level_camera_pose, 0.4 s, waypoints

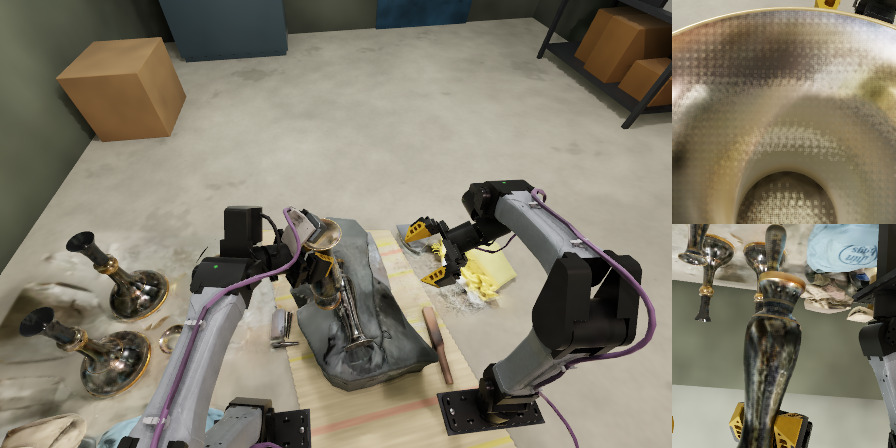R 167 583 377, -84 53 -13, 22 11 -97, 93. L -44 525 358, 74 48 46, 56 -6 -83, 45. Camera 1118, -2 77 64, 100 3 0
R542646344416553487522511403093 L489631339574548546556494417045

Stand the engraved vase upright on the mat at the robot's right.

R540645341414547482520499402093 L514633336588544518521498402000
